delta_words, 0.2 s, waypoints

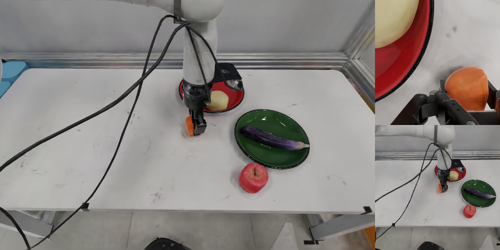R 23 499 390, -1 100 0, 20 0 -98, 51. Camera 526, 0 78 62, 100 0 0

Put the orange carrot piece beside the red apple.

R right 1 up 19 away 1 tipaway 0 close 40
